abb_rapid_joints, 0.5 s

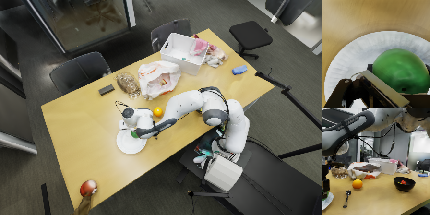R joints 13 29 22 -100 -14 126 -52, 553 355 35, -2 0 -100, -100 -5 2, 76. Camera 175 538 1194, 28 -35 -89, -78 -63 0
MoveAbsJ [13.3,29.0,22.1,-99.5,-14.0,125.5,-52.4], vmax, fine, tool0;
g_MoveTo 75.7;

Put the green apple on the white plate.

MoveAbsJ [14.3,29.7,21.3,-98.7,-14.4,126.1,-52.0], vmax, fine, tool0;
g_MoveTo 87.6;
